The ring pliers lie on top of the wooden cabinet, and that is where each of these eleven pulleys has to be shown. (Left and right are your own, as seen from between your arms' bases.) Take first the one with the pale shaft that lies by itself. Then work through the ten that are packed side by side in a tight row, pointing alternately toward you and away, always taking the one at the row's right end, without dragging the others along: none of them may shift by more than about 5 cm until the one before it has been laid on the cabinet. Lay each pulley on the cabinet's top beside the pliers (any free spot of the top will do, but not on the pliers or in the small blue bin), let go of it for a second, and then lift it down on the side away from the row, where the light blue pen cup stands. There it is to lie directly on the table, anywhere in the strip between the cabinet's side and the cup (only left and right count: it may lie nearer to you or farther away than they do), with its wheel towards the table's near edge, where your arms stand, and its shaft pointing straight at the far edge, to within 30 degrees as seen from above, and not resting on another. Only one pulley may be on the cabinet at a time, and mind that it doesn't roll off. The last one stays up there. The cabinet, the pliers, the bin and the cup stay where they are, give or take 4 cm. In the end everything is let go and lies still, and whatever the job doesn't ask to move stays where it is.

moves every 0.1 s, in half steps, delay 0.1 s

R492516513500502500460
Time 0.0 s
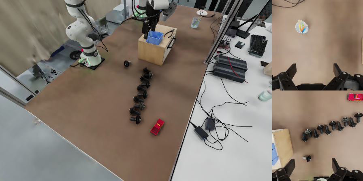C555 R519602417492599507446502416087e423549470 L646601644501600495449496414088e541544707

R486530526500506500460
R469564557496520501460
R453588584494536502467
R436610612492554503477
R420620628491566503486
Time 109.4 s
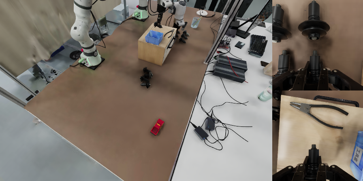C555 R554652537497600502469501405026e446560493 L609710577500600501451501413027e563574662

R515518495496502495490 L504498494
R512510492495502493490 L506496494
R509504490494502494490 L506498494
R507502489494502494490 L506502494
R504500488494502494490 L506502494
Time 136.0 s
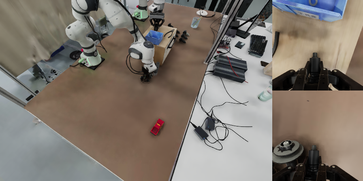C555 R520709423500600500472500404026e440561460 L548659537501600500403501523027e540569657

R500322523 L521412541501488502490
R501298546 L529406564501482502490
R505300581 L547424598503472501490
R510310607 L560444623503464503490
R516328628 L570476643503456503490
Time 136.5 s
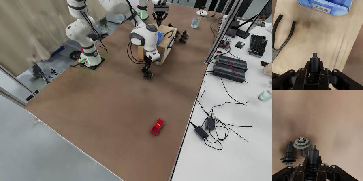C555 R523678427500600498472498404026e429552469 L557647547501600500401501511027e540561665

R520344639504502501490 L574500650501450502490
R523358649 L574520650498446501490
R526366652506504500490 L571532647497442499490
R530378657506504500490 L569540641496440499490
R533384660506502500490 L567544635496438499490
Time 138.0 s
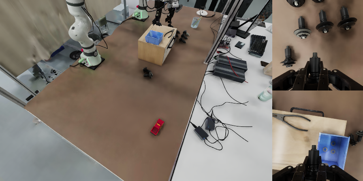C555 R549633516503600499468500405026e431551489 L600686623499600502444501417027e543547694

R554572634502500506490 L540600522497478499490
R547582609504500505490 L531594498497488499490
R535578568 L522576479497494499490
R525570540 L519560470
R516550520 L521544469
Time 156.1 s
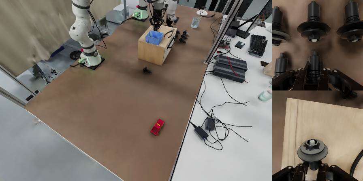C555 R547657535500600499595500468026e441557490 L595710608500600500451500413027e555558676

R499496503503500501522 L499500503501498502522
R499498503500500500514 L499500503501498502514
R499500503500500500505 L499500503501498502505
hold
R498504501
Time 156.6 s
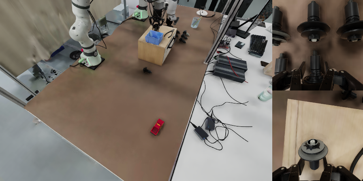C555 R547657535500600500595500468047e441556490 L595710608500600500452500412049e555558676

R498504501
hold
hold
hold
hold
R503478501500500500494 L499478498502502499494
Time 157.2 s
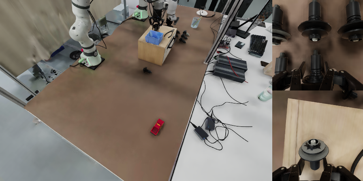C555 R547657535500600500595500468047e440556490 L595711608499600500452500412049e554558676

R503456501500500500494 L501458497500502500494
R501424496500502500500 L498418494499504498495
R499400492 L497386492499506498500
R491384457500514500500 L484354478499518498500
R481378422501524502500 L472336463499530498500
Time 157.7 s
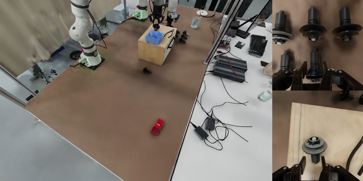C555 R546646534501600500594500466041e436554490 L594698606499600501450500414042e550554681

R469394377501540502500 L459332444499544498500
R461412346501552502500 L451336433499552498500
R454446327498564501500 L445346422500560500500
R446476322498572501500 L442356414500566500500
R440512324496578501500 L441366404500572500500
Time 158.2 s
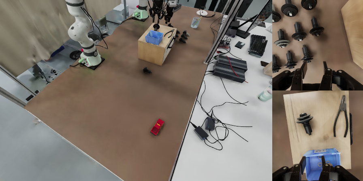C555 R541630507500600501580501439041e424548487 L585667593500600500424500435042e540547690

R439534328498582501500 L439372399500574500500
R447562338497584499500 L438380390500576500500
R456580344497586499500 L435386383500576500500
R462602356497586499500 L434398373500574500500
R470616366499586496500 L435410364502574499500
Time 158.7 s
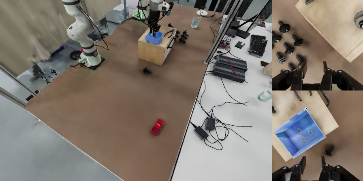C555 R532641474498600500539501408041e417545484 L570641575500600499403500477042e537548687

R478632385499582496500 L435428353504570499500
R485644397499578498500 L437442344504568499500
R493660415499572498500 L437472340503558497500
R502670427497566499500 L438498337503552497500
R507668449497554499500 L451536354503540497500
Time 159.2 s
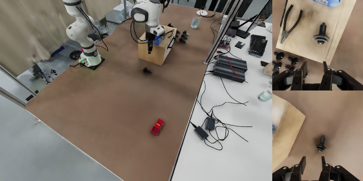C555 R526667454500600502491502400041e422547478 L553628551499600499402499519042e540556672

R510658463496542501500 L462564374501530497500
R513626476496526501500 L484576406501518497500
R516598484494514502500 L498574435501510497500
R517566488494508500500 L509556459501504496500
R516546492494504500500 L513540472500502494500
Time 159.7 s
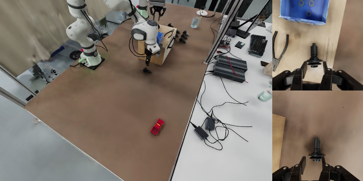C555 R525690450499600503473502404041e432553471 L546639537497600501405496531042e541568657

R516526492494502500500 L514522478497502492500
R514514493494500500500 L510514480497502492500
R514508493494500500500 L510510481497502491500
R514506493494500500500 L510510481497502491500
R514506493494500500500 L509512482497502492500
R514506493494500500500 L509512482497502492500
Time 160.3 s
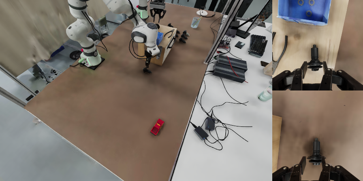C555 R526693450499600502473502404041e435554470 L547640537497600502405497532042e541570655

R515508495 L507510483498500494500
R513506495 L505508485
R509506497 L505506490
R508504497 L504502494
L504500499
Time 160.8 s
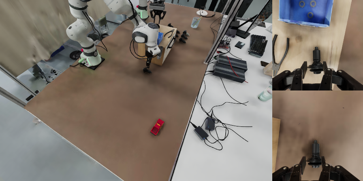C555 R527694449499600500473500404041e436555470 L548642534499600501406499533042e541572654

hold
hold
R496498501
R496498501
R496498501
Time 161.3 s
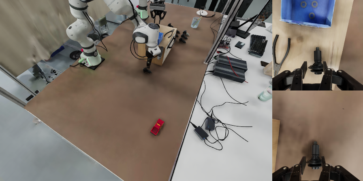C555 R528694449500600500473500404041e436556470 L548642534500600501405500532042e541572654

R496498501
R496498501
R496498501
R496498501
R496498501
R496498501
R496498501
R496498501
R496498501
R500518500499500498500 L496518501497498499500
R504538499501502496500 L491538499496494499500
R504562499 L492562501496494499500
R504582499 L495574504
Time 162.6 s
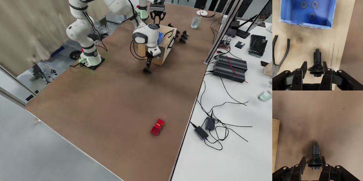C555 R528696449500600500472500404041e438557469 L547646533500600499405500530042e541572654

R506582498 L498568507
R506574498 L503558508
R509558497 L502542506
R511544496 L503532503
R513532495 L503524501
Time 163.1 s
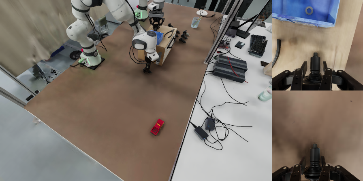C555 R527708449500600501472501404041e443561467 L547657534500600499404500529042e541572654

R513526495 L502518499
R511520496498500501500 L503514503500500500500
R507516495 L502510506503500501500
R507514495 L504508505
R509512495 L503506503
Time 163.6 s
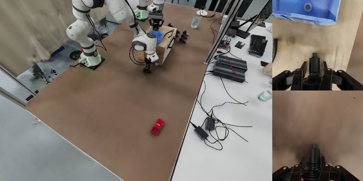C555 R526710450500600500473500404041e444562467 L547659535500600500404500529042e542572654

R509510495500502500460 L503506503502500499460
R509510495500502500460 L503506503502500499460
R509510495500502500462 L501504502502502499461
R509510497500502500471 L501504502500502500471
R509510497500500500471 L501504502500500500474
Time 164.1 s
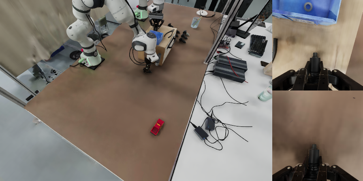C555 R526710449500600500472500404029e444562467 L547659535500600500404500529026e542572654

R508510497500500500471 L501504502500500500474
R506510498500500500472 L501504502500500500474
R506510498500500500472 L501504502
R506510498500500500472 L501504502
R506510498 L501504502
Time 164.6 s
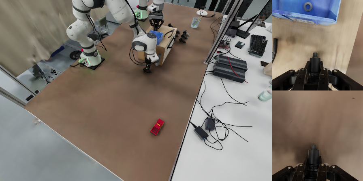C555 R526710449500600500472500404027e444562467 L547659535500600500404500529026e542572654

R506510498 L501504502
R506510498 L501504502
R506510498 L501504502
R506486498 L501486502
R506464498 L501468502
R506412500 L509442514500494500490
R503362501 L518414526502488499490
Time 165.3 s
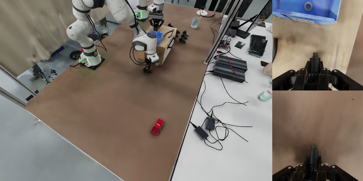C555 R528709449500600500472500404026e442560468 L547659535500600500404500528026e542571656

R500314513 L534398554500478500490
R496284525 L545390580501468502490
R493276545 L558414609499454503490
R491280558 L566440632499444504490
R496294578 L570478643499436504490
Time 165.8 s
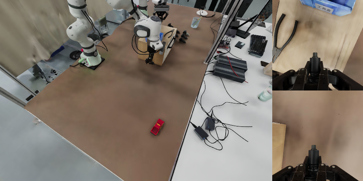C555 R531675451500600498471498404026e430551474 L559646547501600501400501507026e543562665

R501308593504500501490 L570508645497430503490
R510326613 L567538635494424502490
R520338629 L562556629494420502490
R528360645506502500490 L555572614494420500490
R534376658506502500490 L551580603492420501490
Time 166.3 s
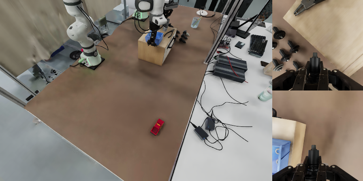C555 R535644469500600497471497404026e420546483 L575657572501600504408502461026e543553679

R541404670506502500490 L543592585492422501490
R546426679507502502490 L538598571492424501490
R554460683507502502490 L532608554492430501490
R562490682506502504490 L529614539492434501490
R567528672 L522616515492444501490
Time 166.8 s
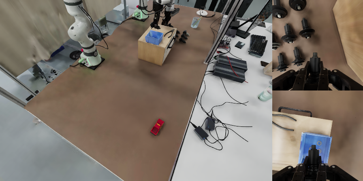C555 R543631503502600499469500405026e425548487 L583681590500600504435503424026e545552681

R569554665 L519618500492454501490
R562578639 L516602484492470501490
R554588617 L513586476493484498490
R542584576 L513562470495492498490
R531574546 L514544467494496496490
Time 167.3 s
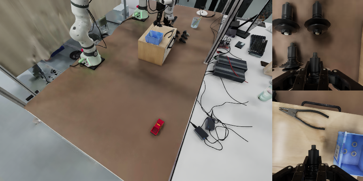C555 R552646529499600499468498405026e440556490 L583704594498600503451501413026e551558674

R520554521 L518526466494498496490
R512536509 L520518465494498496490
R506520506 L522510465496498495490
R503512503 L522504465495498493490
R501506504 L521500463495500493490
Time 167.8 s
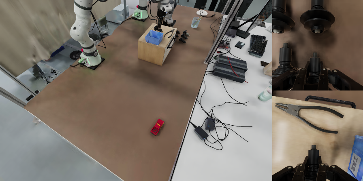C555 R555657531498600500468499405026e446561491 L582711594497600503452501412027e553561670

R499504503 L521500463494500494490
R496500501 L522500465494500496490
R496498501 L522500465494500496490
R496498501 L520500467496500495490
R496498501 L520500467496500495490
R496498501 L520500467496500495490
R496498501 L520500467496498495490
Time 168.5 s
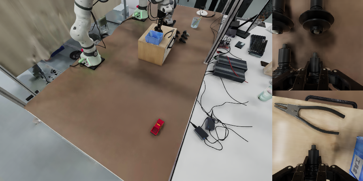C555 R555658531498600500468499405026e447561491 L583711594499600502451501413027e553562669

R496498501 L519498470
R496498501 L516498473
R496498501 L514498478
R496498501 L508498487
R496498501 L504498494
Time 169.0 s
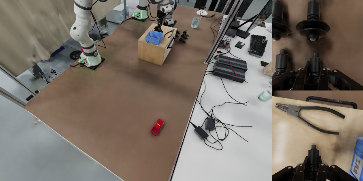C555 R555658531500600500468500405026e446560491 L585711590500600501452501412026e553563668

R496498501
R496498501
R496498501
R496498501
R496498501
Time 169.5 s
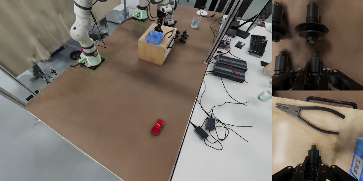C555 R555658531500600500468500405026e446560491 L585711590500600500452501412026e553563668

R496498501
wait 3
R497498499500500500521 L499498503500500500522
R497498499500500500521 L499498503500500500522
R497498499500500500521 L499498503500500500522
R497498497500500500514 L499498503501500502514
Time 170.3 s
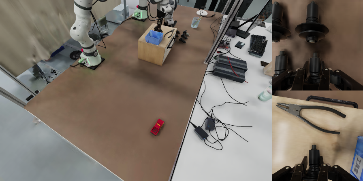C555 R555658532500600500469500405042e446560491 L585711590500600500452501412043e553563668

R499500496500500500505 L498498501501502502505
hold
hold
hold
hold
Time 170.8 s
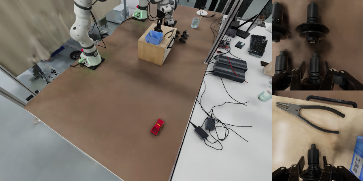C555 R555658531500600500469500405047e445560491 L586711590500600500452501412048e553563668

hold
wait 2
R500478500 L496476501
R500456500 L498456501
R500440500 L503412501
R503430501 L506376500
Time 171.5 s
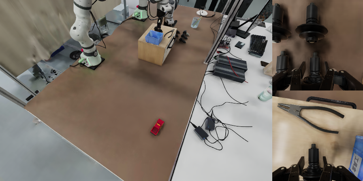C555 R554654531501600500469500405047e444559491 L586707589500600501451501413048e552561670

R519420506 L530356494
R536416513 L552350486
R561400523 L570348475
R583388532 L577348466
R579392532 L554346466
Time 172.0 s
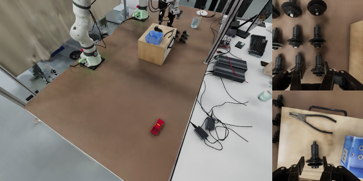C555 R558635532501600500469500405047e444559492 L596679586501600501451502413048e548554679

R567406523 L529346468
R533438503 L490370482
R500458489 L461394497
R474494480 L434442517
R453518476 L418478533
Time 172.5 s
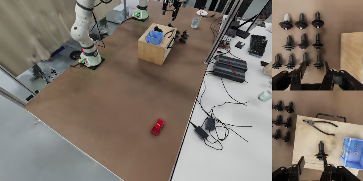C555 R561621534501600502469502405047e448562493 L598655583501600501450501413048e545551684

R453542476 L420510539
R461556480 L428528542
R473554484 L446530534496494499500
R483548489 L462528524493492498500
R491530493 L476518515493492498500
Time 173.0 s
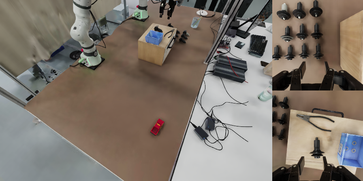C555 R555628532499600500469500405047e443558492 L587658589499600503449502414048e540548689

R496516495 L484510508493494498500
R499506496 L488504502494494500500
L489502500494494500500
L490502497494494500500
L491502499494494500500
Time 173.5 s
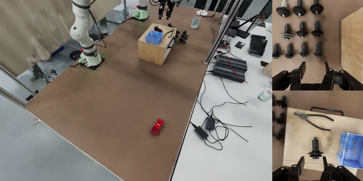C555 R555630531500600500469500405047e441557492 L586659590499600502450502413048e539547690

L493502498496494499500
L496500499
L498500501
hold
hold
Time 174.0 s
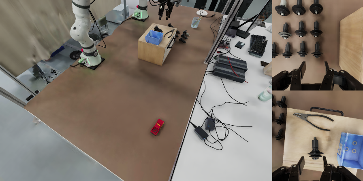C555 R555630531500600500469500405047e441557492 L585659590500600500452500412048e538546691

hold
hold
hold
hold
hold
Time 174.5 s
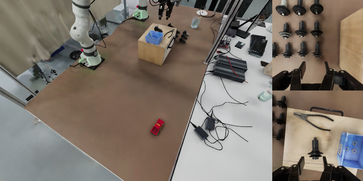C555 R555630531500600500469500405047e441557492 L585659590500600500452500412048e538546691

hold
hold
hold
hold
hold
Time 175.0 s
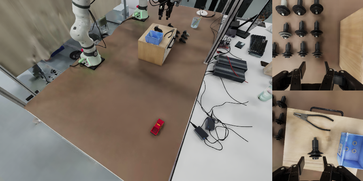C555 R555630531500600500469500405047e441557492 L585659590500600500452500412048e538546691

hold
hold
hold
hold
hold
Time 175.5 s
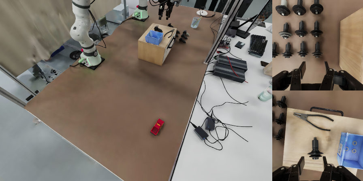C555 R555630531500600500469500405047e441557492 L585659590500600500452500412048e538546691

done
